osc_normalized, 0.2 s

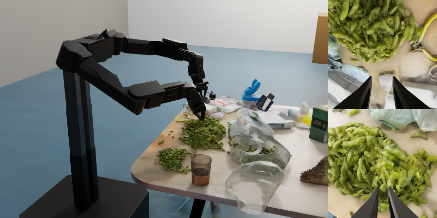R 560 71 121, 28 30 -91, 53 -84 -11, 15. L 500 288 148, 24 -9 -97, -85 45 -26, 32. Camera 975 -1676 818, -31 89 -34, 94 33 0

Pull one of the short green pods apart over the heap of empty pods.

[0.037, 0.108, -0.050, -0.031, 0.008, -0.023, 0.74, -0.056, 0.128, 0.008, -0.011, 0.002, -0.023, 0.32]
